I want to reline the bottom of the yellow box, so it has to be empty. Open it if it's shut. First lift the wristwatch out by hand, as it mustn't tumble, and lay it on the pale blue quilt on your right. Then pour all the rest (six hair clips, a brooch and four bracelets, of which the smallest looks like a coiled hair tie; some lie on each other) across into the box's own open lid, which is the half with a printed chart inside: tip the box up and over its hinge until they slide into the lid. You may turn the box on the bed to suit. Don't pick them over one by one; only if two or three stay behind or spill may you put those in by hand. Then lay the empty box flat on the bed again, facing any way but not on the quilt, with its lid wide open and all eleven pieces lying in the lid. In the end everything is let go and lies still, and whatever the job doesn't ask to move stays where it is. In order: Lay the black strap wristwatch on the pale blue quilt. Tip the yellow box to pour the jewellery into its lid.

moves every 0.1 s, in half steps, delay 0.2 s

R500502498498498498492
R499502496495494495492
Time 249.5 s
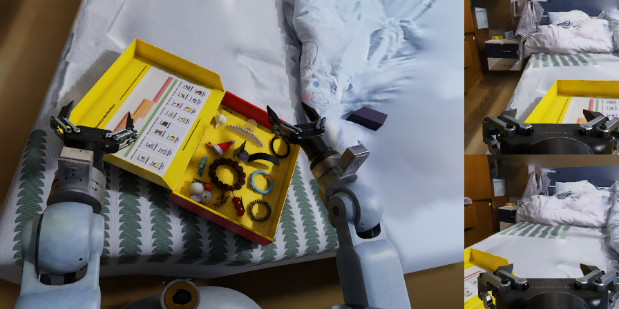C557 R583633366467523592594499534104e629632210 L484644346498530595600501502104e496632184

R497504490489488488486e571486528
R498502488486484484490e591480541
R496504485483480477485
R490502483481478477490
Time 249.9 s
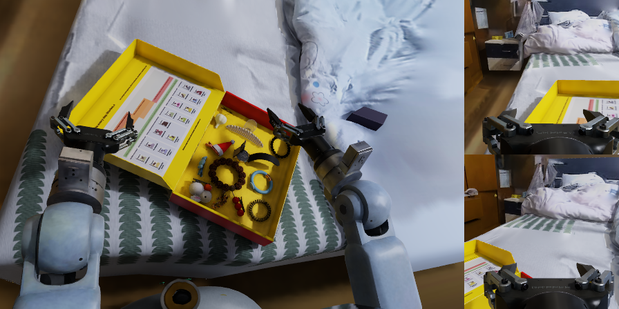C557 R583635364462533587591496541089e640629215 L484644346498530595600501502104e496632184

R494500483483478477485
R494502483483478479490
R502512482481478473485e677330637
R496510481479476473490e621332632
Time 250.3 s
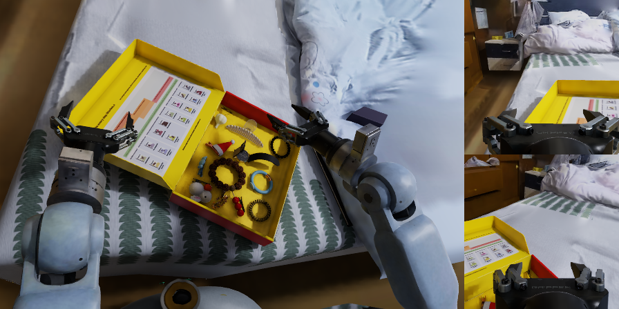C557 R582637360456550574582490556072e663615232 L484644346498530595600501502104e496632184

R498504486483476474485
R502506488483478476490
R502510484481478475489e523354600
R506508489481480475493e505358596
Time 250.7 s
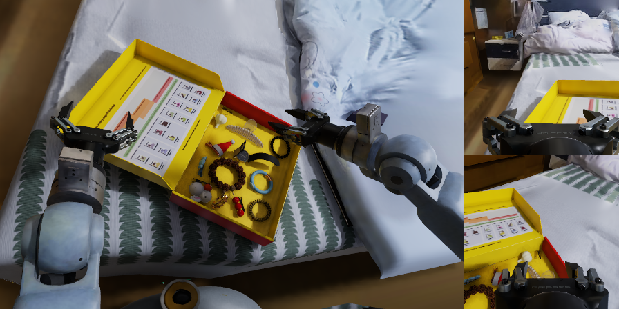C557 R580639355454568557569488571055e685584256 L484644346498530595600501502104e496632184

R504514486481478475500e488366591
R510520487480476471500e471358593
R512530487478476471500e455364593
R512536485478474469500e441372595
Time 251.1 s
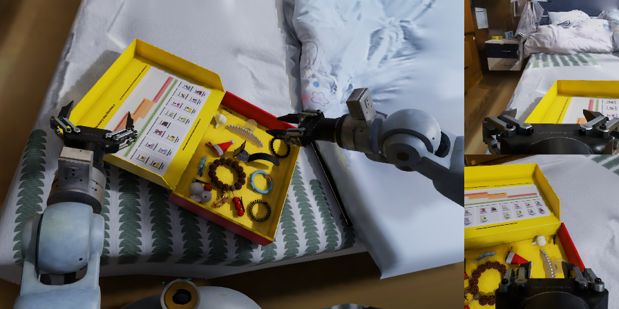C557 R579643351458581540556489582049e684559274 L484644346498530595600501502104e496632184

R515536492482478471500e434394582
R510526499487484478500
R505524495490488486500
R503520494491490489500
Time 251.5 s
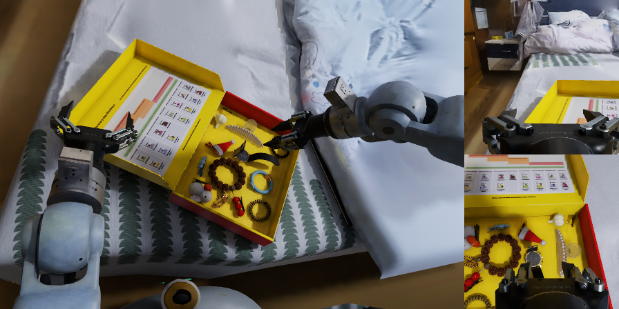C557 R579651346469593520539493592049e672540290 L484644346498530595600501502104e496632184

R505518495491492489500e457462533
R503514496493492491500e457460531
R502510500495494493500
R500510498495494493500
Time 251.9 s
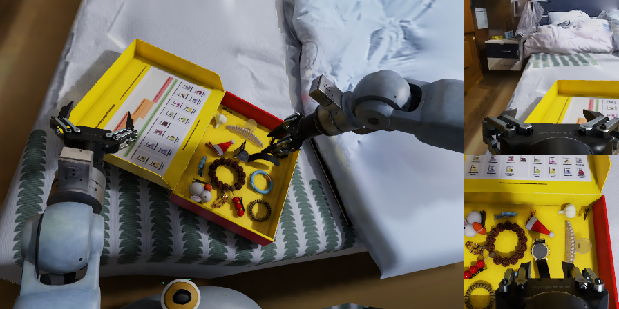C557 R579654345474596513533496594049e665534296 L484644346498530595600501502104e496632184

R498510498495494493500e461468521
R503512496495494493500e455460522
hold
hold
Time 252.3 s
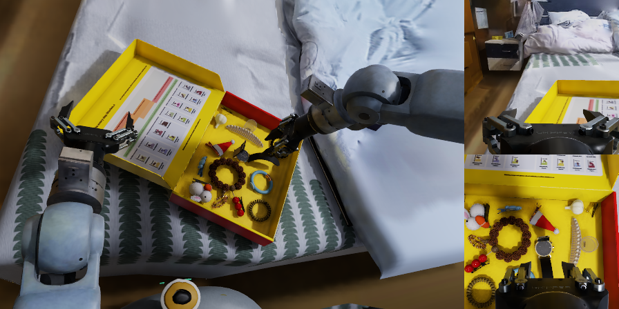C557 R579657343478597508529499596049e659529299 L484644346498530595600501502104e496632184

hold
R496498501
hold
hold
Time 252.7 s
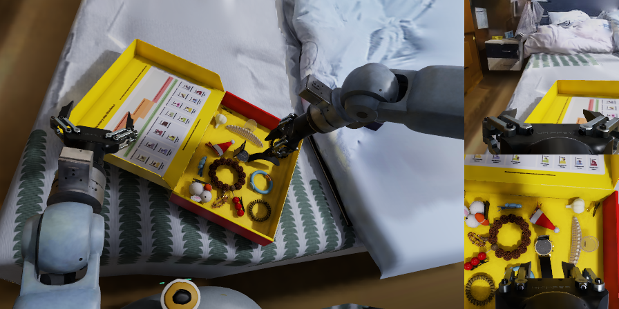C557 R580657344478597508529499596049e657528300 L484644346498530595600501502104e496632184

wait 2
R496508501
R492516501500498500500
R484534502500494500500e454492526
R477546505500490500500e437494534
R487546508501492496500
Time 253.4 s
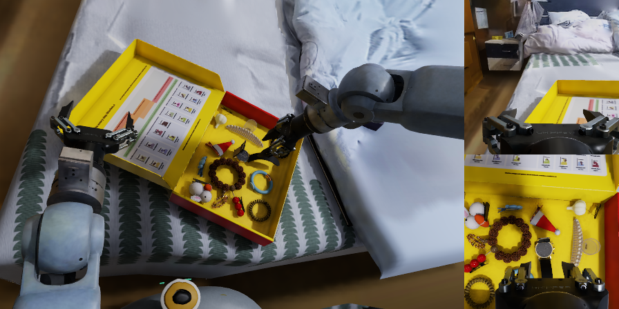C557 R576660344477597507527500596049e653528303 L484644346498530595600501502104e496632184

R491544507500496498500
R492540503
R494534503e463504517
R494530503e459498517
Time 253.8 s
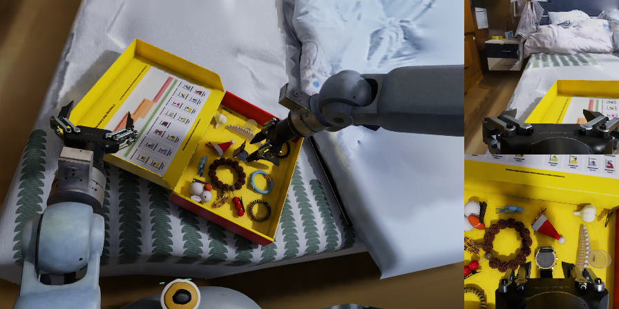C557 R574669345478597506523499597049e644529308 L484644346498530595600501502104e496632184

R499528504
R501522504
R500518498
R500508500500500500460e485496504
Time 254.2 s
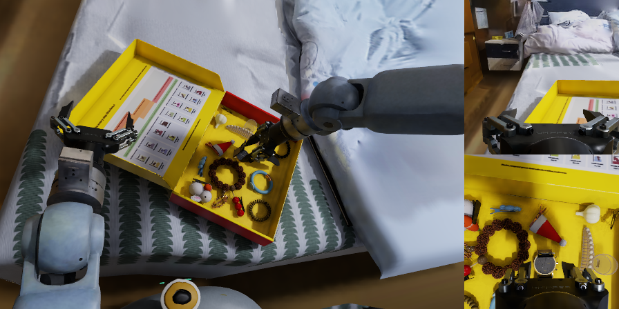C557 R572674346478597506522499597049e639530310 L484644346498530595600501502104e496632184

R500504498500500500460e485494504
R502500500500500498460
R502500500500500500460
R502500500500500500460
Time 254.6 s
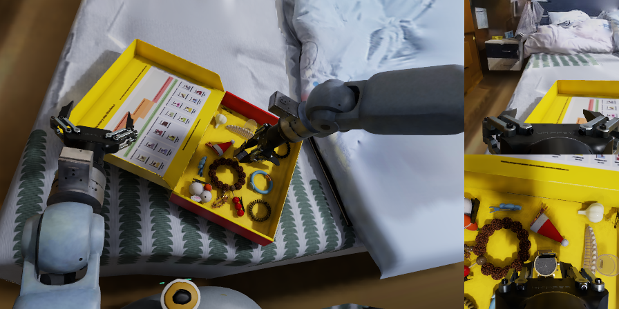C557 R572675345478597506522499597042e637530311 L484644346498530595600501502104e496632184

R502490502
R502480500
R502460500
R505448497
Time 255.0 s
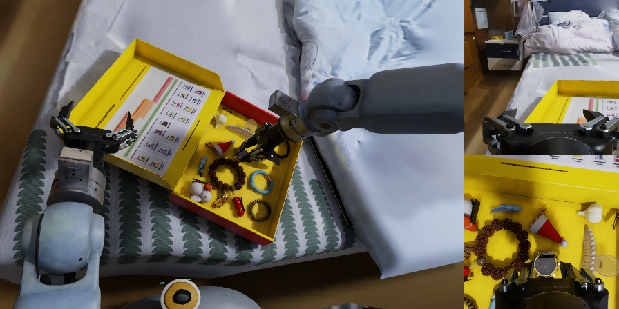C557 R572673346477597507522499598042e638528310 L484644346498530595600501502104e496632184

R504440499e500448484
R503440496e496444481
R502454498
R503470496
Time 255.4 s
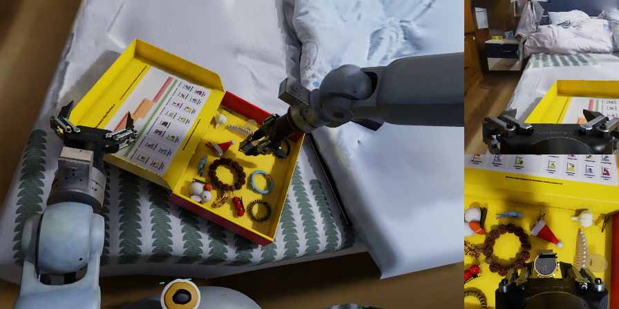C557 R572660346477597507522499597042e639520307 L484644346498530595600501502104e496632184

R505490493
R505498497e490490499
R506502497e490492501
hold
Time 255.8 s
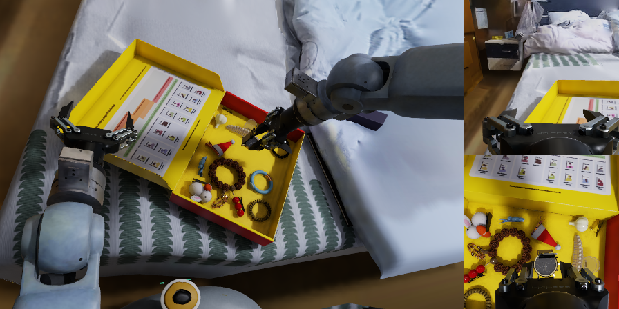C557 R572658346478597506523499597042e639516306 L484644346498530595600501502104e496632184

hold
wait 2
R506494499 L508498501498502500490
R512490500 L516496502498502500490
R530482502500504500490 L535488507498504502484e463496507
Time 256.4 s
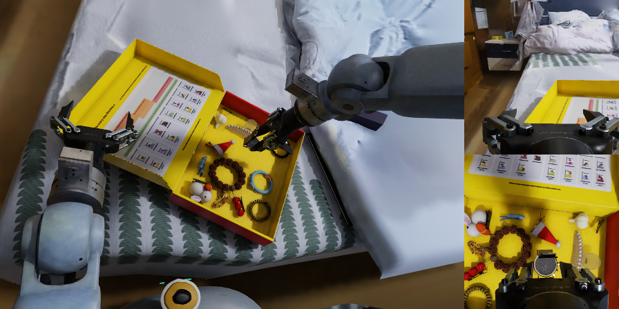C557 R573657345478597506522499597042e639515305 L484644345498531595600501502101e494632185

R546476504500508500490e519470476 L552484507494506501489e452496514
R558474506502510500490e524466471 L567480509492510501484
R564474505502510500490 L571476512494510499489
R568480503500510500490 L571474512494510501486e475504535
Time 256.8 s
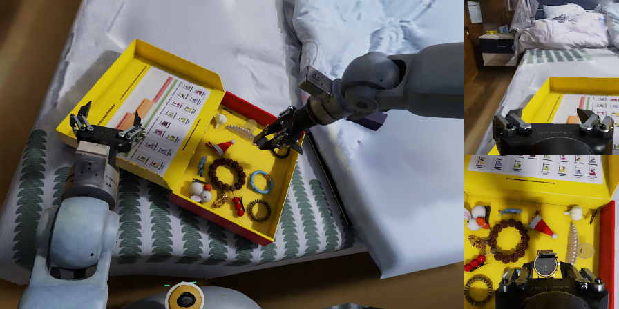C557 R581653346478597508526499596042e643511301 L494643346502536593600501498083e489632187

R568482505500510500490 L571476512494510501491e466502540
R568484505500510500490 L573478510494510501490
R568486505500510502490 L574486506492510501494
R570490505502510502490 L574490502494508499492e403478557
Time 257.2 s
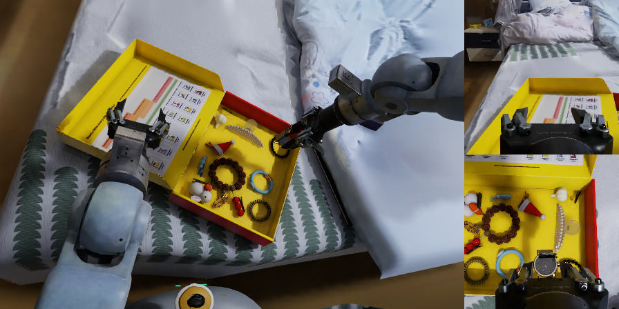C557 R595649347478597509534499594042e651508295 L508639348507542591600501491068e483632195

R572494506502512500490 L571496500495510505494e421478560
R570498503500512500490e530496474 L581500499494510501492
R570500505500510500490 L575498500494510501494
R574500508502510500490 L575502498494510501492
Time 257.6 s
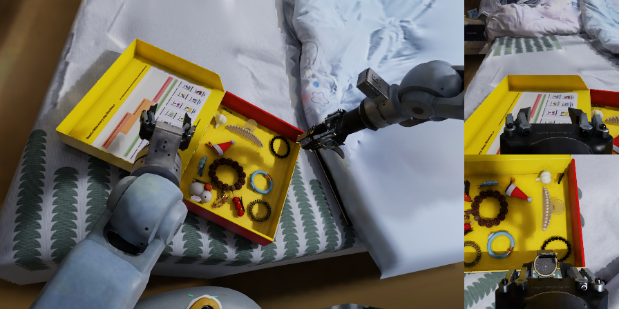C557 R609647348478597511541499591042e659507288 L522639348512546588599500487059e472629206

R572498508502512500490 L571504498494508503494
R572498508500512500490 L573504498494508501492e483486568
R571498510500510500490 L573502500496510501495
R573500510502512500490 L571502500494508503492
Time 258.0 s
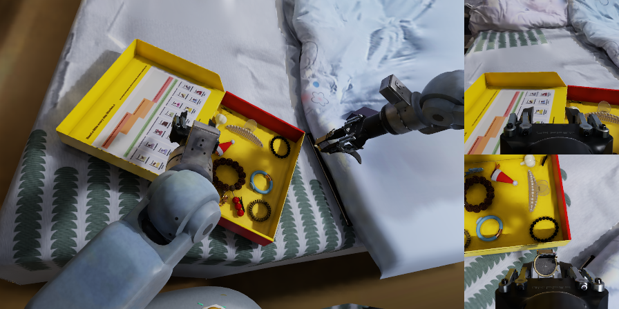C557 R623647349479597512547499588042e665508283 L537640347517551584598499481050e468628219

R574500508502512502490e545522464 L573506496492508501494e504488571
R574500506502510502490e548528462 L573500500496510501492
R576500508500512500490 L571504500494508501495
R576502506500512498490 L573506498492508501492e521490565
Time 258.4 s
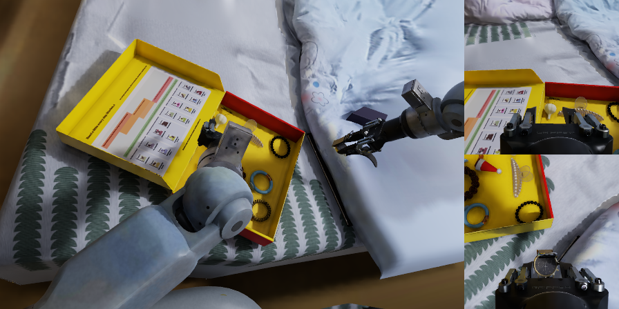C557 R637647350478596515553499585042e672510277 L552641347521555581597499475041e469626231

R576506508500512498490e536528471 L571502500494508501494e521486565
R572516506500512500490e538540471 L568502501496508501493
R570520507500514500490 L571504500494508501495
R564524505500510500490 L568512493494506501500e534490549
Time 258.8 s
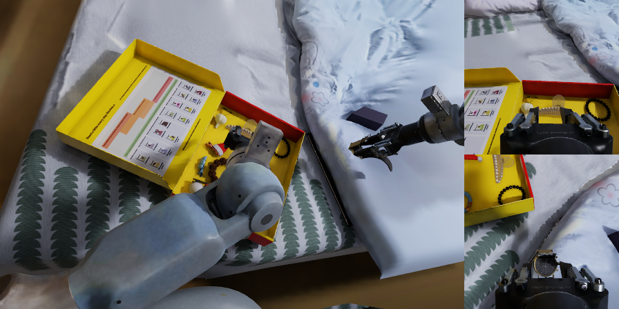C557 R653649352479596517560499580042e678516272 L568642346526560576595498470032e475625244

R560528502500508500490 L566512491496506501500e530488546
R544522500500508500490e522534485 L563520484496504501500
R530514500e521532483 L561522480
R514508500 L558530474498502502500e524492530
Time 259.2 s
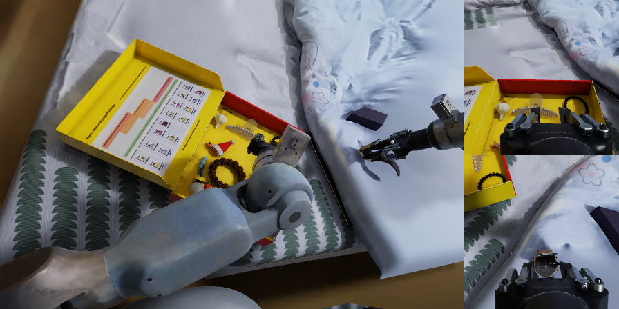C557 R662653352480596519564499577042e682521270 L582645343528562573594497467030e482624251

R508504499 L559536470e517486535
R505504497 L551526479500504502500
R505504497 L547524478
R505504495 L534520484e514486528
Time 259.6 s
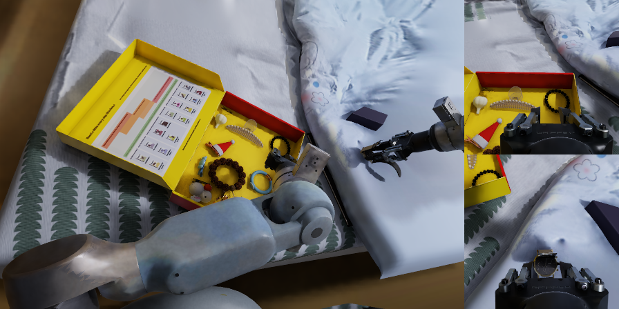C557 R663654353479596519565499576042e684523269 L592650338529564572594497465030e487623255

R507502495e507510493 L530520484498502502500e507478537
R505502497e507510493 L523510493
L519508493
L515510492e502482527
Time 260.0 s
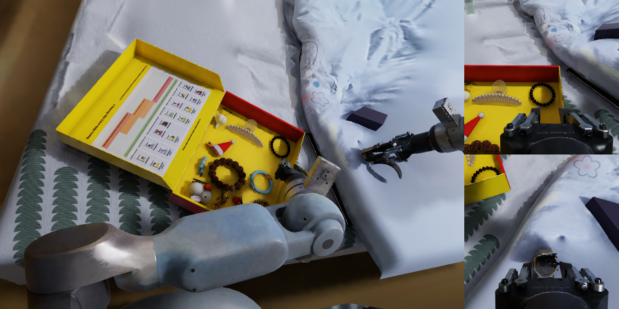C557 R664654352480596519565499576042e684524268 L599654335529564571593497464030e490621260

L511510493e500478530
L508502501
L510504497498500500500
L511506495
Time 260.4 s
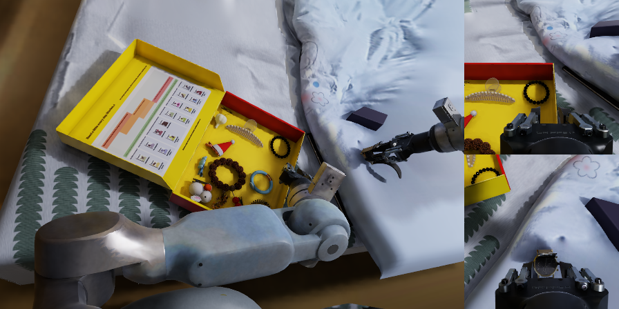C557 R664654352480596519565499576042e684524268 L601655334529564571593497464030e491619263

L511506495e504488517
L506504497e500486516
hold
hold
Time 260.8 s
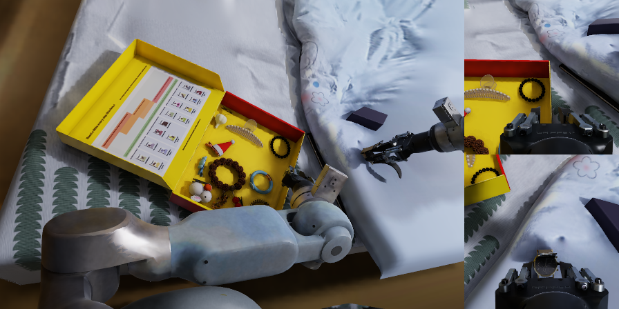C557 R664654352480596519565499576042e684524268 L603656333529565570593496465030e492618265

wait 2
R500506500
R500512500
R502512500
R499512504
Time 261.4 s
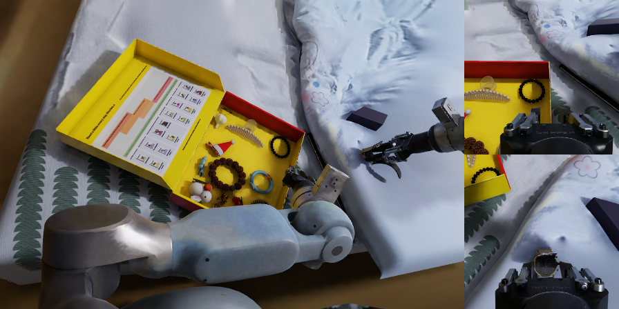C557 R664656352480596518565499576042e684525268 L603656333529565570593496465030e492617265

R497512506
R497510504
R500500500500500500490
R500500500
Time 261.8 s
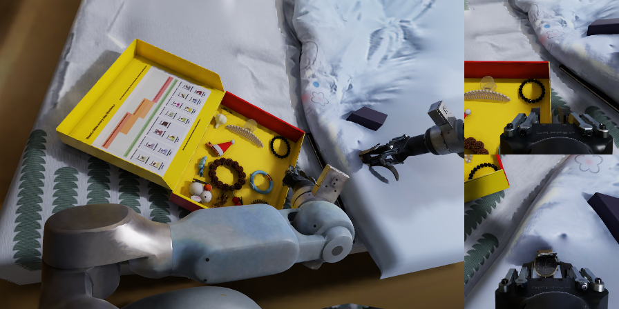C557 R664657352480596518565499576042e684526269 L603656333529565570593496465030e493617265

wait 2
R498500500500500500522
R498500500500500500522
R500502500500500500519
R498502498500500502506
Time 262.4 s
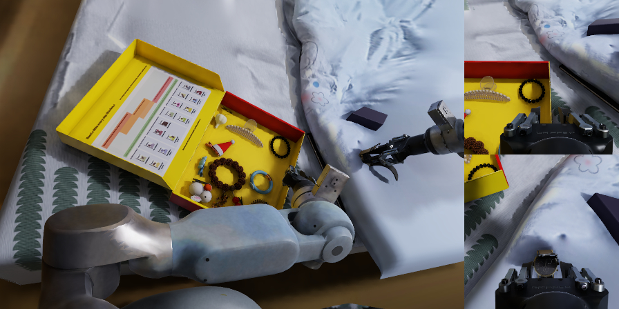C557 R664657352481596518566499575057e684526269 L603656333529565570593496465030e493617265

hold
hold
hold
R502486500
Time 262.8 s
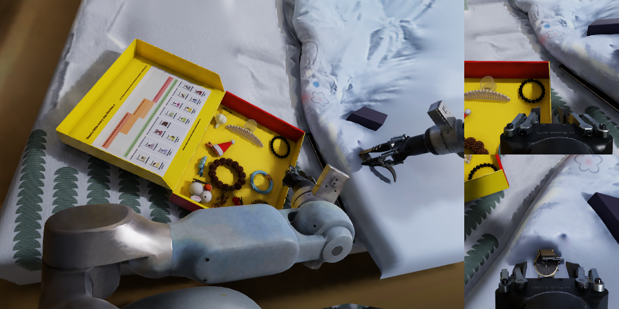C557 R664657352480596518566500575062e684525268 L603656333529565570593496465030e493617265

R502472498
R505442497
R509422493
R508414497
R509414495e513482451
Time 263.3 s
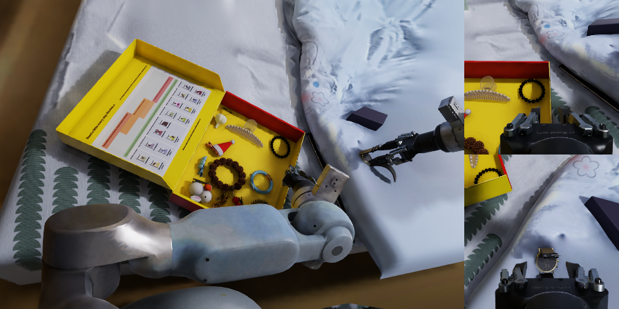C557 R665647351480596518565500576062e685522264 L603656333529565570593496465030e493617265

R507434495e511490463
R502454500
R503482496
R504492501
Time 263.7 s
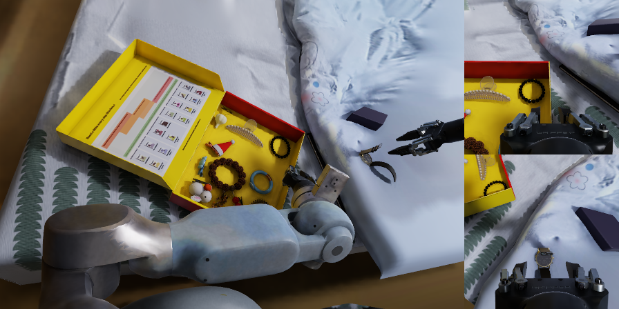C557 R666634350479596518565500576062e687519257 L603656333529565570593496465030e493617265

hold
hold
hold
hold
hold
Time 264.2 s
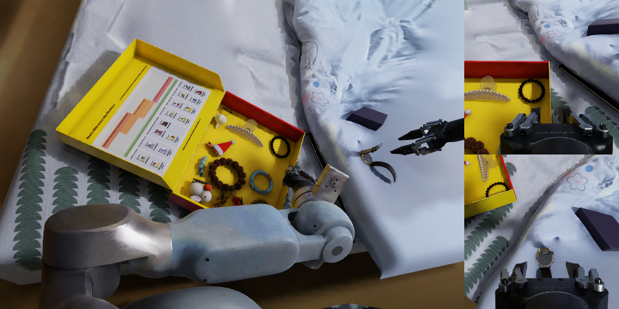C557 R666633350479596518566500576062e687518256 L603656333529565570593496465030e493617265

hold
hold
L502510502
L503520505
L503528506
